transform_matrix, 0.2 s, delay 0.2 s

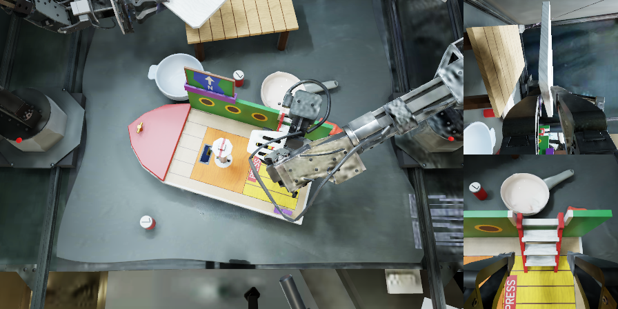R -71 -104 133, 53 -16 -83, -30 -96 0, 63. L 240 162 181, 30 -95 -4, -6 -6 100, 6. Camera -313 20 825, 30 -1 -95, 0 -100 1
right matrix: 0.796 -0.296 0.528 -0.071 -0.247 -0.955 -0.162 -0.104 0.552 -0.002 -0.834 0.133; gripper: 0.063
left matrix: 0.954 -0.056 0.295 0.240 0.292 -0.057 -0.955 0.162 0.070 0.997 -0.038 0.181; gripper: 0.006

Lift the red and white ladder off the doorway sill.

right matrix: 0.796 -0.295 0.528 -0.071 -0.247 -0.955 -0.162 -0.104 0.552 -0.001 -0.834 0.133
left matrix: 0.969 0.015 0.248 0.263 0.248 -0.116 -0.962 0.154 0.014 0.993 -0.116 0.136; gripper: 0.000
